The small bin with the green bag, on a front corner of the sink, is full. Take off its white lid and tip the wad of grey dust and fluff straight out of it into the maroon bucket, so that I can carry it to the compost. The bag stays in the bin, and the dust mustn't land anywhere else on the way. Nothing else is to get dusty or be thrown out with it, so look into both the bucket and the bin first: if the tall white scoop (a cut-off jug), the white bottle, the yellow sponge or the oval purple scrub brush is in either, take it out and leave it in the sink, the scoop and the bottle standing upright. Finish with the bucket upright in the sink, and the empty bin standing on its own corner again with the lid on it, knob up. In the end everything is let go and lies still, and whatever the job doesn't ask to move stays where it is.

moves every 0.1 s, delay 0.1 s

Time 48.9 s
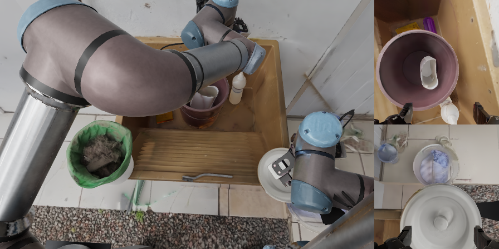C567 R579704295518598499496500400087 L523707402502600510529490595086

L500498501
hold
hold
L498515501
L493553503500498500500
L485602503501495500500
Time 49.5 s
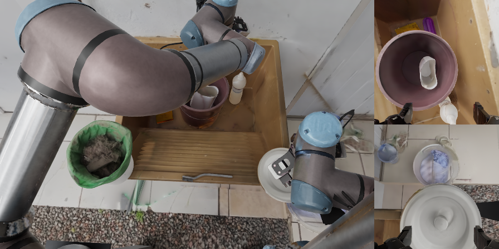C567 R579704295518598499496500400087 L523707402503599510528489595086

L474646498502493500500
L477625497502494500500
L472629491502493499500
L473607488501494499500
L479579489500496500500
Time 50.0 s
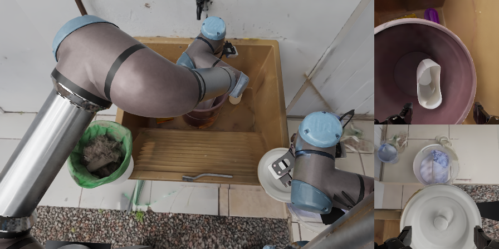C567 R579704295518598499496500400087 L517740402503599513523487597086

L485552492
L491530494
L495517496
L498509498
L499506498
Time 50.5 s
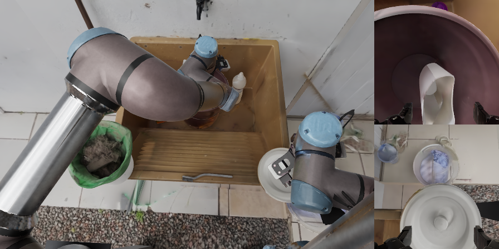C567 R579704295518598499496500400087 L513755400503599513520487597086

L499505499
L499503499
hold
hold
hold
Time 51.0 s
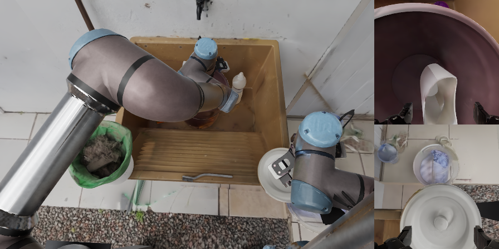C567 R579704295518598499496500400087 L513757400502599512520487597086

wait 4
L501503501501500500493
L501508501501501500493
L501514501501501500493
L500520501
L501523501
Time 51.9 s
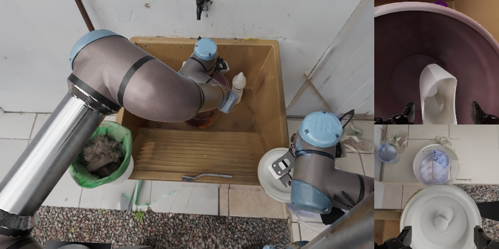C567 R579704295518598499496500400087 L513757400502599513520487597081

L501524501
L501525501
L500525500
L500526500500501500500
L500526500
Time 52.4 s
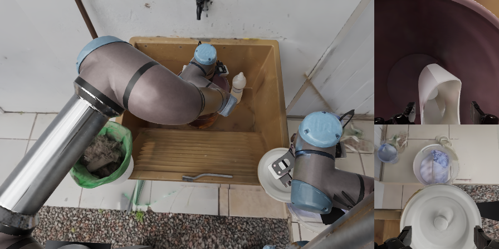C567 R579704295518598499496500400087 L513765401502599513521487597079

L500525500
L500523500
L500517500499500500460
L500512500499500500460
L500507500499500500460
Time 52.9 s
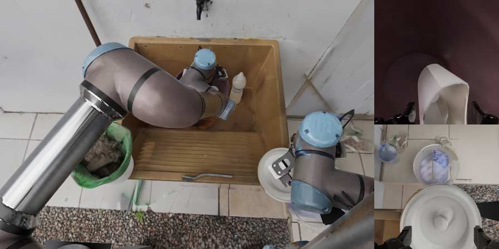C567 R579704295518598499496500400087 L513771401503599513522487597079

L500505499
L500503499500500500460
L500503499500500500460
L499503499500500500460
L499503499500500500460
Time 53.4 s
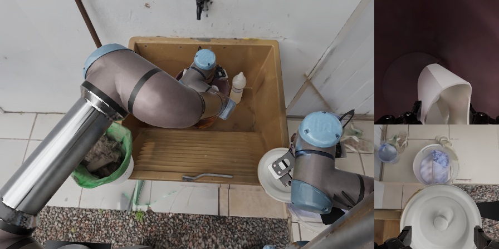C567 R579704295518598499496500400087 L513772401503599513521487597063

L499503498
L499503498
L499503498
L499503498
L499496498
L499490498
L499473498
L500457499
L501436501
L501423501
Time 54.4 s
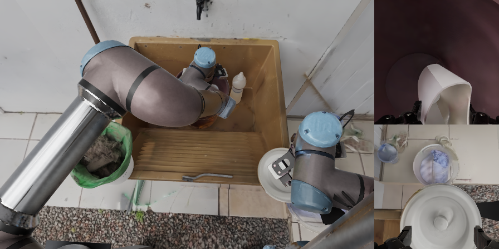C567 R579704295518598499496500400087 L513767400503599513521487597063

L501413500
L500408500
L500428500
L500427500
L500424500
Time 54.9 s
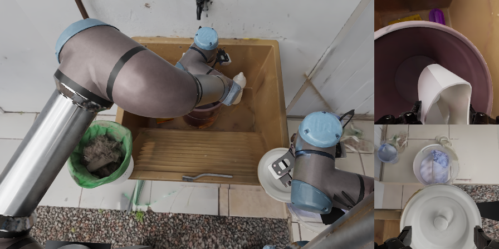C567 R579704295518598499496500400087 L513743401503599513521487597063

L500417500
L500410500
L500429500
L501428499
L501426499
